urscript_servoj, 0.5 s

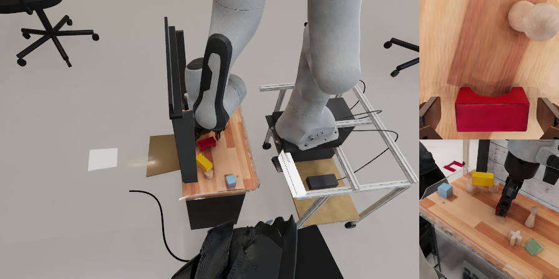R joints -9 17 12 -161 40 173 -9, 330 -4 24, -4 13 -99, -96 -29 0, 85. Camera 396 537 819, -8 -57 -82, -99 14 1
servoj([-0.1645, 0.2923, 0.2115, -2.8028, 0.6943, 3.0271, -0.1625])
rq_move(1)

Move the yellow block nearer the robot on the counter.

servoj([-0.0339, 0.0236, 0.1854, -2.9403, 0.6718, 2.9553, 0.3670])
